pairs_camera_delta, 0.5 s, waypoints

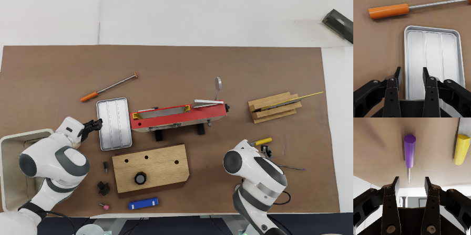R 407 197 807, 70 18 69, 13 -98 14, 47. L -359 21 832, 15 -33 93, 96 -16 -22, 40. Camera 885, 3 -13 -99

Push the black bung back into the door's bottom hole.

R: position x=+0 y=+1 z=+0 rotation rx=-0.3 ry=-0.2 rz=+0.1 grip=+1 | L: position x=+9 y=+137 z=-57 rotation rx=-34.8 ry=+2.5 rz=-14.5 grip=+9
